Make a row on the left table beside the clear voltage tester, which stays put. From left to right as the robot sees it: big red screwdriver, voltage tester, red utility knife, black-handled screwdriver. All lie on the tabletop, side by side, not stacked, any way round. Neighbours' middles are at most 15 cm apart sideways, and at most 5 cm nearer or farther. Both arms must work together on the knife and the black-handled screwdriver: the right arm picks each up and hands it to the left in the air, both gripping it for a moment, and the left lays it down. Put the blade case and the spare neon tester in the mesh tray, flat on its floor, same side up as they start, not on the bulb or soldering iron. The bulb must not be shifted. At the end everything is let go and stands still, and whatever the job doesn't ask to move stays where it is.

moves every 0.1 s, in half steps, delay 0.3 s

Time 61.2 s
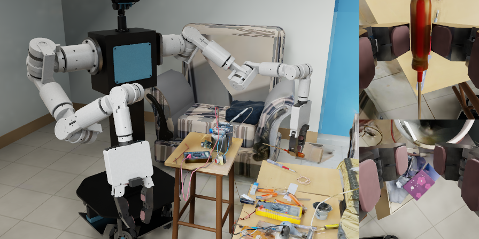C520 R457697535512597479414500449046e387634597 L646712708500600500434500425023e587613763 E500539

hold
hold
hold
hold
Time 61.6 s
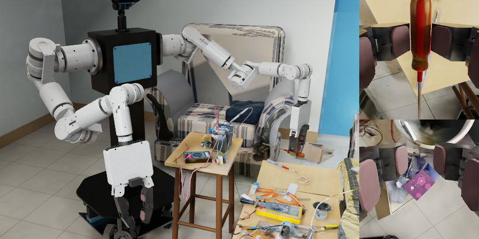C520 R457697535512597479414500449046e387634597 L646712708500600500434500425023e587613763 E500539

hold
hold
hold
hold
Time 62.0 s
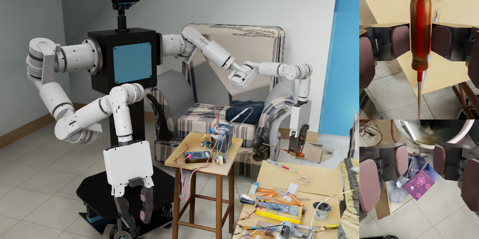C520 R457697535512597479414500449046e387634597 L646712708500600500434500425023e587613763 E500539

hold
hold
hold
hold
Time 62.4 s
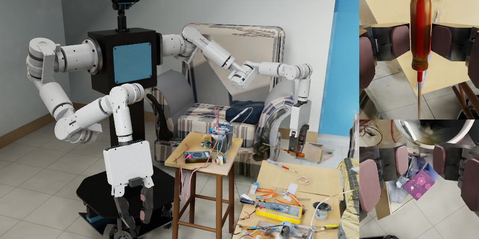C520 R457697535512597479414500449046e387634597 L646712708500600500434500425023e587613763 E500539

hold
hold
hold
hold
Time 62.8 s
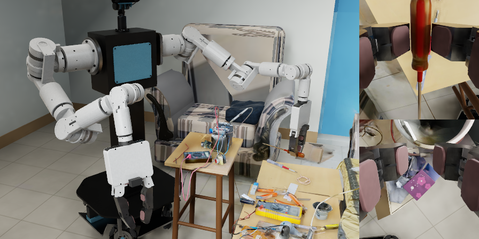C520 R457697535512597479414500449046e387634597 L646712708500600500434500425023e587613763 E500539

hold
hold
hold
hold
